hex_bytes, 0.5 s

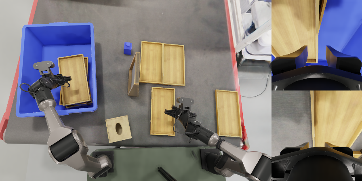R 299 877 140, -3 87 49, -100 -5 4, 35. L -333 822 269, -9 88 46, -98 1 -22, 35. Camera 952, 8 96 25, 100 -8 0

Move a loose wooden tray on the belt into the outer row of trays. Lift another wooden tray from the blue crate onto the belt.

8B58098177FB7F4804944800800800800800800952
